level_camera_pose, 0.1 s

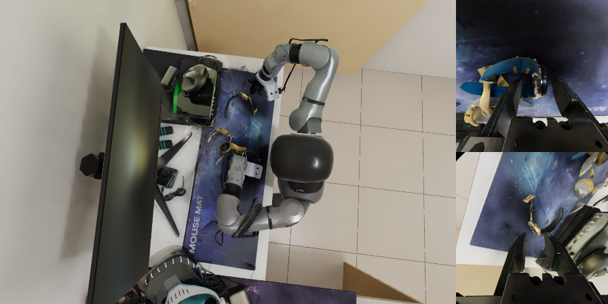R 104 953 420, -26 95 -17, -87 -31 -38, 27. L 34 1022 117, 1 100 -1, -24 0 -97, 47. Camera 1058, 0 98 18, 100 0 0
R526738355474595483413469462027 L509755279501600499476500403047

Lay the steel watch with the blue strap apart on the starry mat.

R526738355474595483413469462028 L509756279501600499477500403002
